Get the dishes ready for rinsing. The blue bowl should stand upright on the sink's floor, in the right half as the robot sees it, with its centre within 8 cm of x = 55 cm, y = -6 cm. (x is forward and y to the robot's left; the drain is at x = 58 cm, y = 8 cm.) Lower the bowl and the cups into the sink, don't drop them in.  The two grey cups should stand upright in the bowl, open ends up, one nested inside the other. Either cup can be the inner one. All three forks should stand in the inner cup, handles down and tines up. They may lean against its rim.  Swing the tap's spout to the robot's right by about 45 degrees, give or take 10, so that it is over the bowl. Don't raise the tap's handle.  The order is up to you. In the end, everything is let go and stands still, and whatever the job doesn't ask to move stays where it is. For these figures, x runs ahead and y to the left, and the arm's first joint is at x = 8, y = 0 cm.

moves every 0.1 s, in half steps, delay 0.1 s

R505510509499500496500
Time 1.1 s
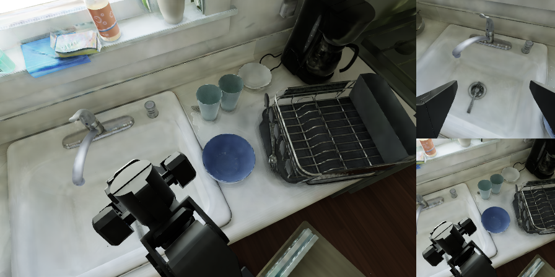C561 R464616290446563556572500569087

R521540534497504481500
R546576565496506467500
R571608583490504454500
R598630590483504446500
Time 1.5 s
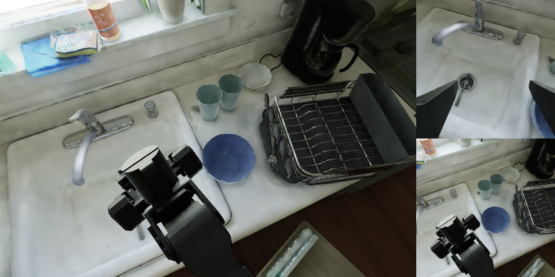C561 R471627299458572555573491568086

R616636579477502447500
R624632560472500452500
R617616538470496462500
R594592518472496473500
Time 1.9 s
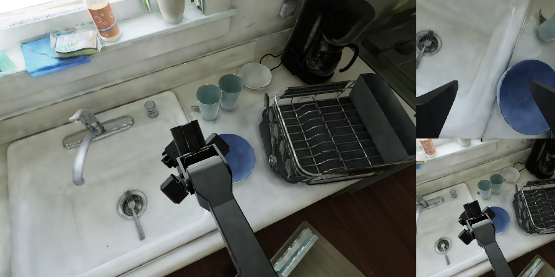C561 R494653313486590541568478570086

R559556508482498485500
R522524500493498495500
R504502501
hold
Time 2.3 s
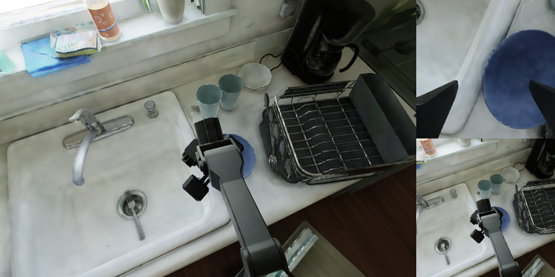C561 R505663314494595531564480574086

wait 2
R500512498500500500482
R499524496500502500482
R498530498500502500492
R500528500500500500508
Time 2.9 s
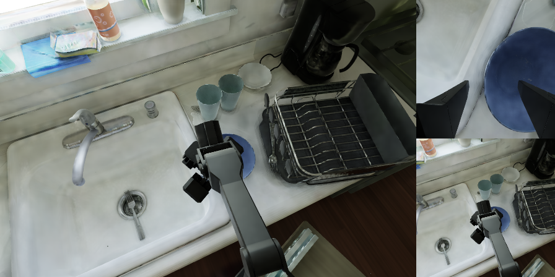C561 R505665314494595531564480574065

R500524498
R500524498500500500483
R498526498500500500483
R499530496498502500494
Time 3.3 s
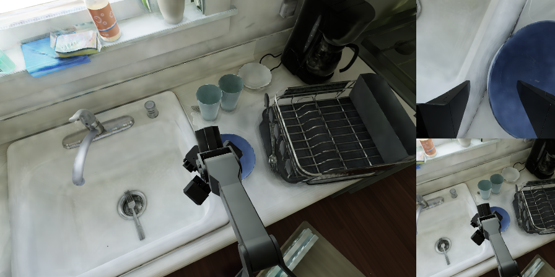C561 R505671313494595531564480574049

R498530498500500500507
R498522500
R500512500500500500460
R500502500500500500460
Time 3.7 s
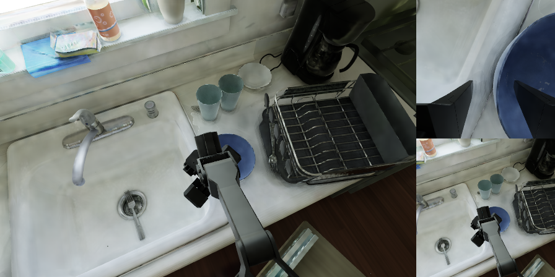C561 R505676312494595531564480574042

R500500500500500500465
R500500502500500500487
hold
hold
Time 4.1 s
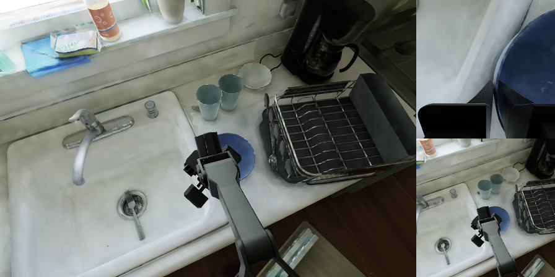C561 R505676312494595531565480574002

hold
R500478500
R500458500
R463444490502500498498
R426442481505500497498
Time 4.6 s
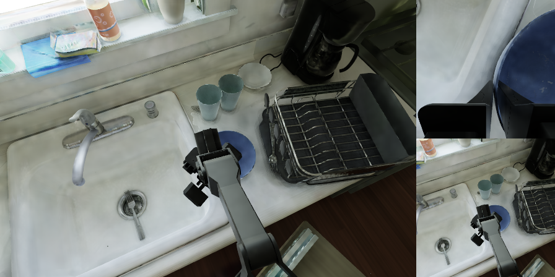C561 R504671312495595531564480574002

R409438476
R413438477503502496498
R413440477503502494498
R411440476505500495498
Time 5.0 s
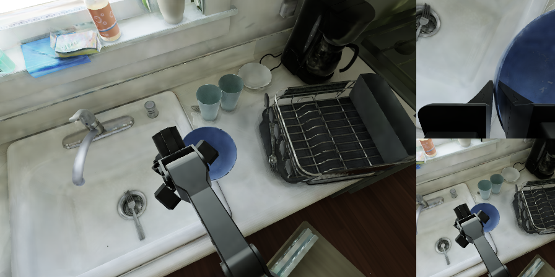C561 R486658308497594533564476573002

R413440475505500495498
R413440475
R448464485
R485488495
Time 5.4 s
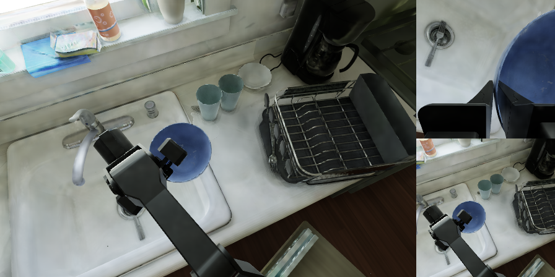C561 R469647303500593536563472572002

R504502503
hold
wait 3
R497508506
R479532517
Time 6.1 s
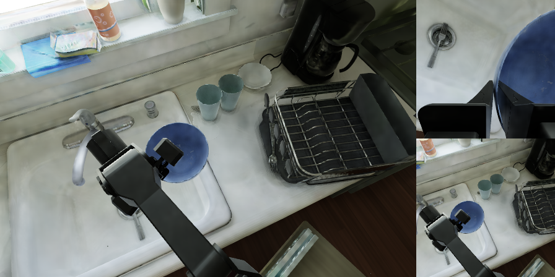C561 R468647303500593536563472572002

R460566532
R442600541
R434626543
R432648541
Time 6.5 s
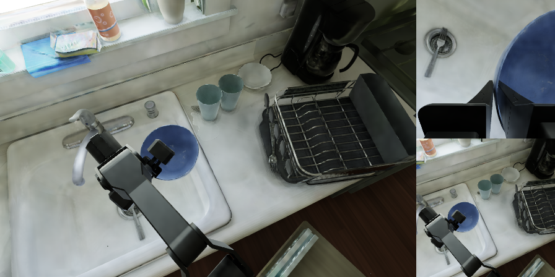C561 R460662309500593536563472572002

R438664532
R447670523
R459668511500500502498
R471656501
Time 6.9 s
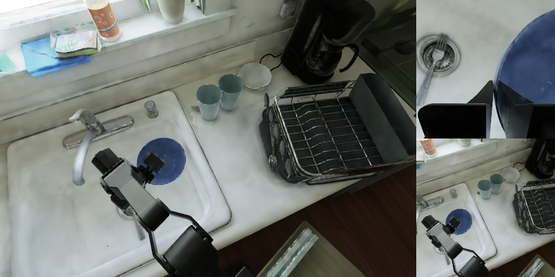C561 R449695315501593536563472572002

R483632495
R490600490
R497560493
R498524498
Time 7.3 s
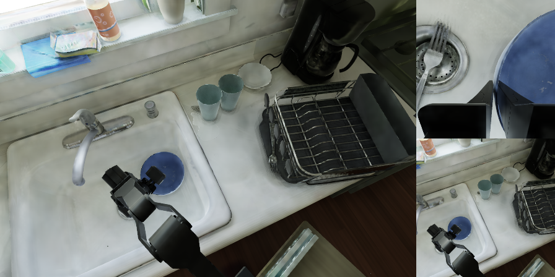C561 R446719313500593536563472573002

R500504500
hold
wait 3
R500502500498498500498
R500506500
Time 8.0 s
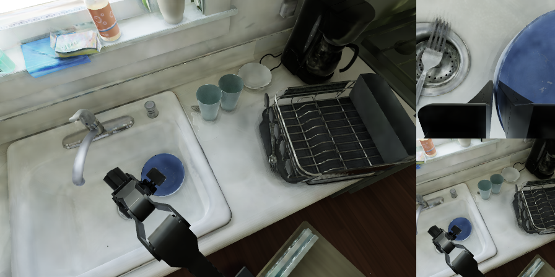C561 R446721313500593536563472573002

R500508502
R500510498
R502508500
R500510500
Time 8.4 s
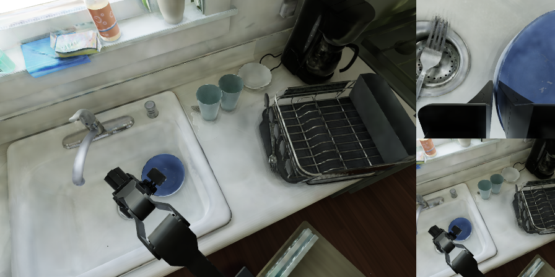C561 R446722313500594535563473573002

R502512498
R502512498
R500512498
R500512500
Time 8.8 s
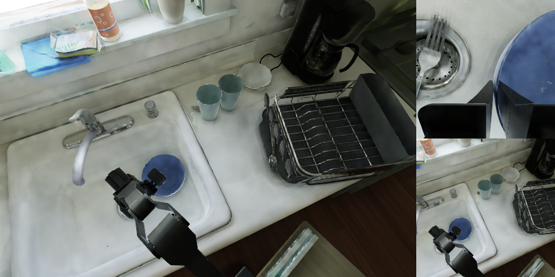C561 R446724313500594535563473573002

R500510500
R500510500
R500500500
R500500500
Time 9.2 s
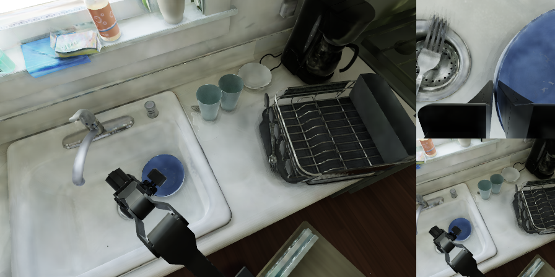C561 R446724314499593536563473573002

R502504498
hold
hold
R502502498500500500532
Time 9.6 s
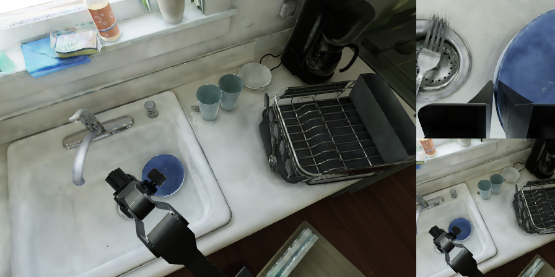C561 R446724314500594535563473573002

R500502500500500500532
R500502498500500500525
hold
hold
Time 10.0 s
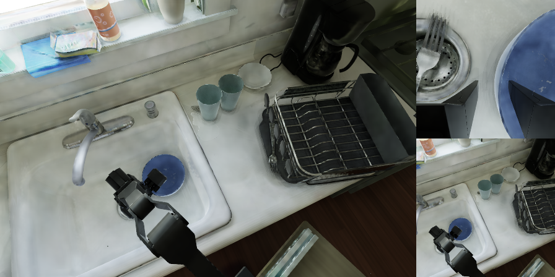C561 R446725313500594535563473573035

hold
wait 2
R502456498
R500410498
R519398530507506505500
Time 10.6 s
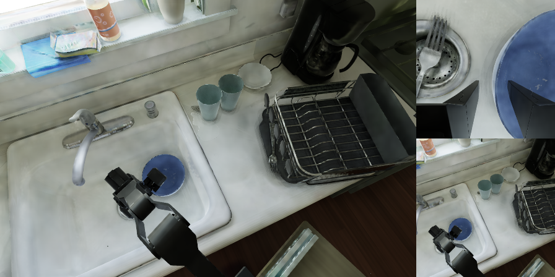C561 R446719313500594535563473573034

R541412558512512510500
R558424573512516512500
R555422572514518513500
R553420570514516513500
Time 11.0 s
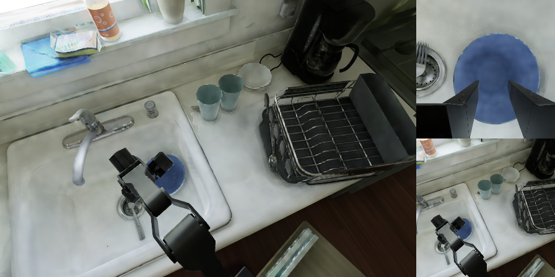C561 R453702325497591542571472565034

R551420568514516513500
R553418570514516513500
R553418572514516515500
R553418570514514515500
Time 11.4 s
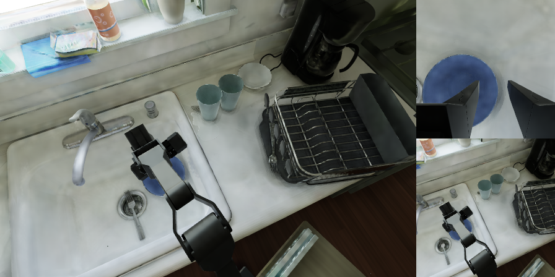C561 R464686339495586551580473554034

R553420570514516513500
R553420568514516513500
R553418570514516513500
R553418570514516513500
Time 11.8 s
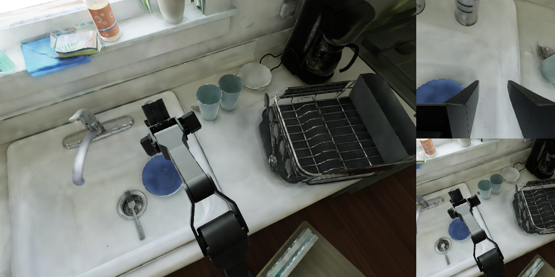C561 R474670354493580560587476542034

R553418568514516513500
R553420568514516513500
R553420568514516513500
R553418568514516513500
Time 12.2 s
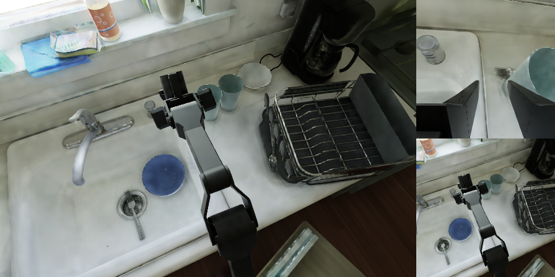C561 R484654368494573568593480530034

R551420568514516515500
R532452538507510507500
R512486512
R496504499
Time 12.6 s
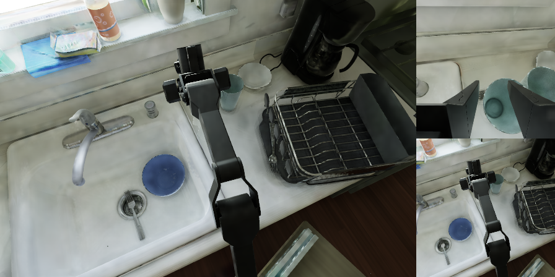C561 R492642379495567574597485520034

hold
hold
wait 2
R500512500
R500524500
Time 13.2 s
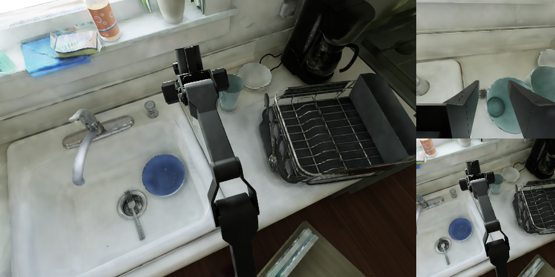C561 R492643379495568573597485520034

R500530500
R500530500
R500530500
R500520500
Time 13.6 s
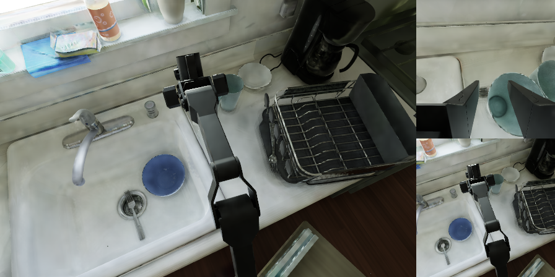C561 R492649378495568573597485520034

R500520500
R498522500498500500500
R498532500
R498532500
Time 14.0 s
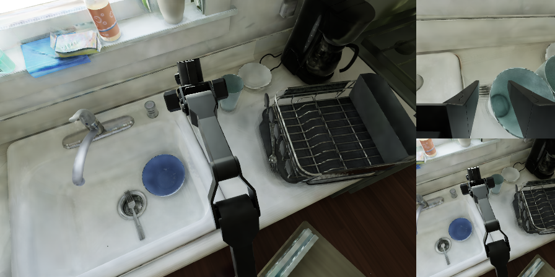C561 R492653378495568573597485520034

R500532500
R500522500
R500510500500500502466
R500502500500500500466
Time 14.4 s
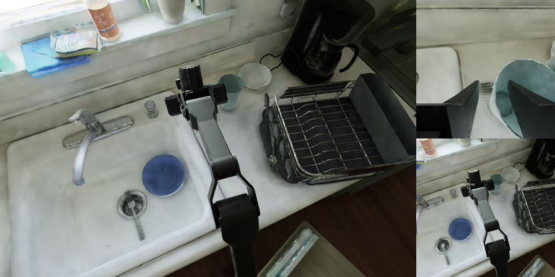C561 R492658378495569573597485521027

R500500500500500500481
hold
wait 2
R500480500
R500460498
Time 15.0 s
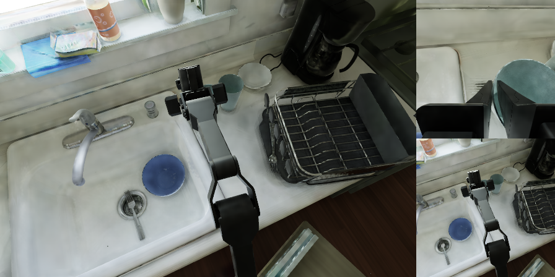C561 R492658378495569573597485521004

R483448469501498504496
R464446441503496507496
R454448425501496508496
R456450425501496508496
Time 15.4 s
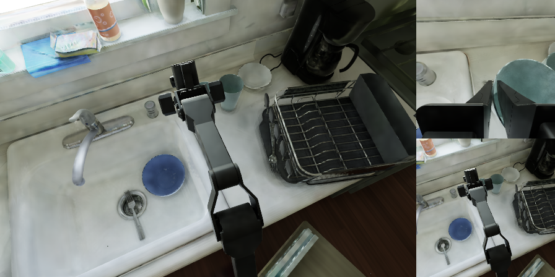C561 R487648371492568573597488522004

R458450426503498509496
R458450426503498509496
R458448426503496509496
R460446426503496509496
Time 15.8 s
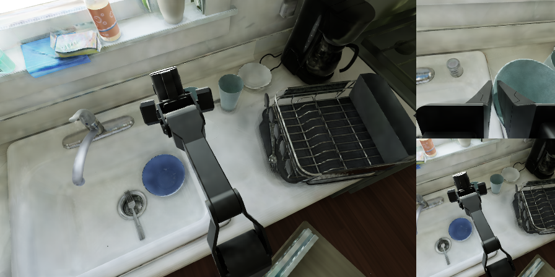C561 R478636356486566574597493524004

R475468455
R492490486
R504502501
hold
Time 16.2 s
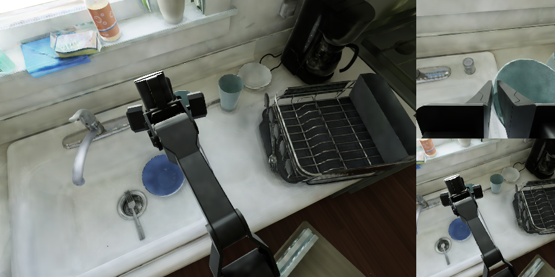C561 R474631349483564575597496525004

hold
hold
R496508501
R483530503500496498496
R465558504499492496496
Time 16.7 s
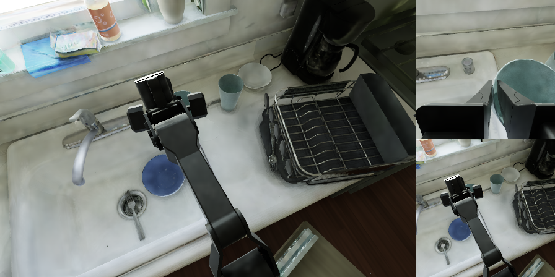C561 R473632349483564575597496525004

R449588501499488494496
R438610495499484492496
R434630485497482491496
R434642472497480491496
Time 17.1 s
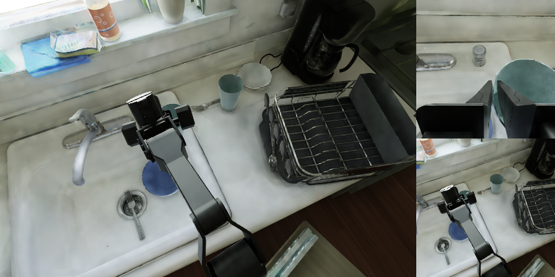C561 R463651348479566572594491534004

R438646459499478492496
R446642448499478492496
R456634438499478492496
R466622435499480492496
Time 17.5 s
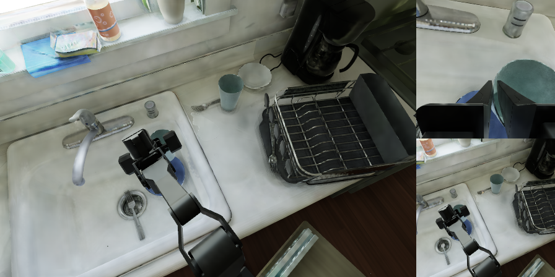C561 R452679339473568568587486548004

R475604435499482492496
R484582442499486494496
R492560454499490496496
R497534473500494498496
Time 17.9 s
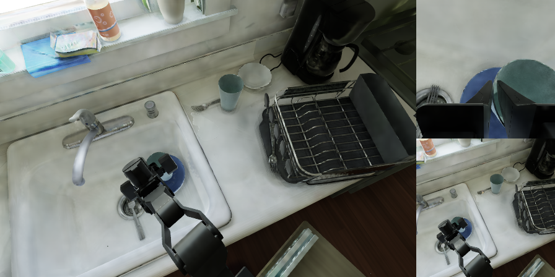C561 R448698326468570564580483558004

R500516488
hold
hold
hold
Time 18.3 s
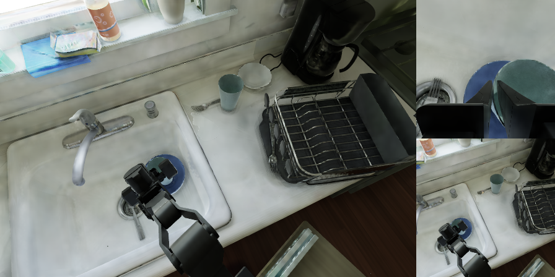C561 R448701324468570564579482559004

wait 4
R500504500
R498506500
R500508502
R498504502
R500506500
R500506502
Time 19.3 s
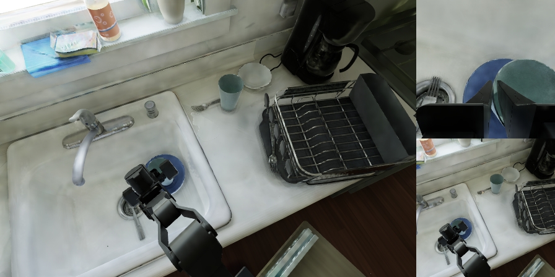C561 R448703324468570564579482559004

R500508500
R500510500
R500508500
R500510500
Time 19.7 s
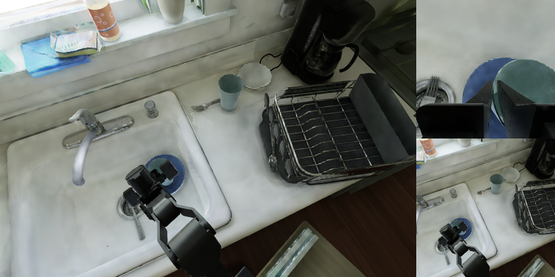C561 R448704324468570564579482559004

R498506502
R500510500
R500500500
R500500500
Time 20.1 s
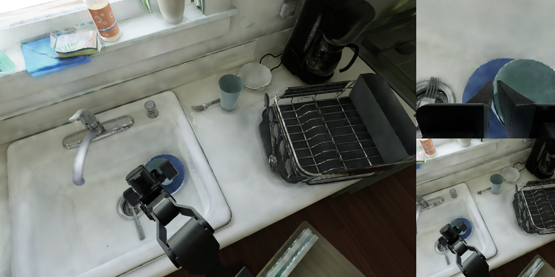C561 R448705324467569565579482559004

hold
hold
hold
R500502500500500500526
R500502500500500500526
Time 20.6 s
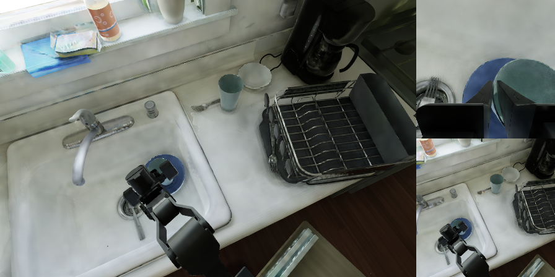C561 R448705324468569564579482559006

R500502500500500500521
hold
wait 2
R500472500
R500446500
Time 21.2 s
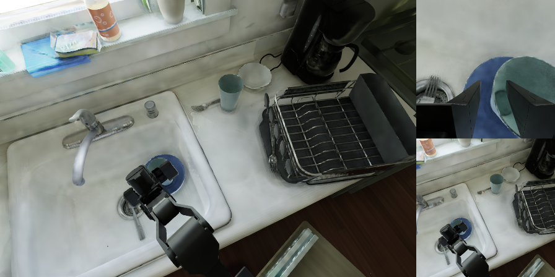C561 R448705324468570564579482559030

R527432529502506502500
R557434557504512503500
R575434574504514503500
R571432573504512503500
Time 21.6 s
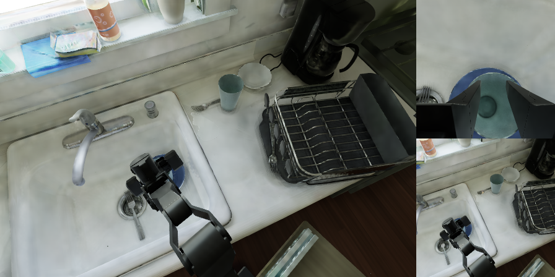C561 R455692332471568567582482554030

R569432571504512503500
R571432571506514503500
R573434569504514503500
R571434569504514503500
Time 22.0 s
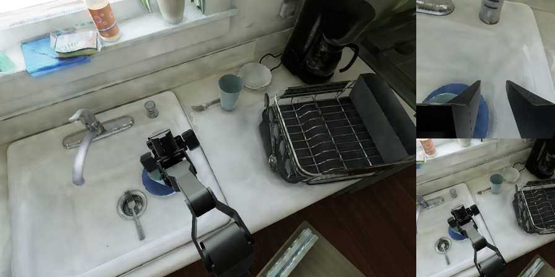C561 R469679346476566571587482546030

R569432569504514503500
R569430569504514503500
R571432569504514501500
R571432571504514501500
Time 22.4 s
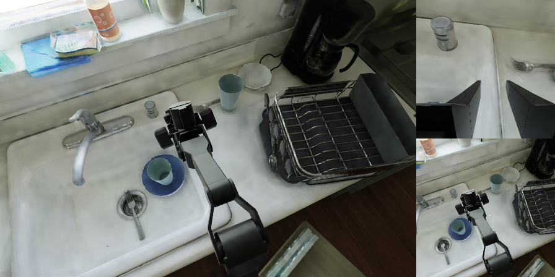C561 R483666361482564575591483537030

R569436569504512503504
R569434569504512503500
R570436567504514503500
R572434567504514503500
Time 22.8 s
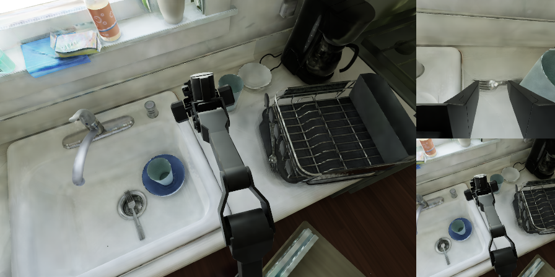C561 R497653375488562578595484528033

R568434566504512503500
R570436565502512502500
R542460538502508502500
R512488512
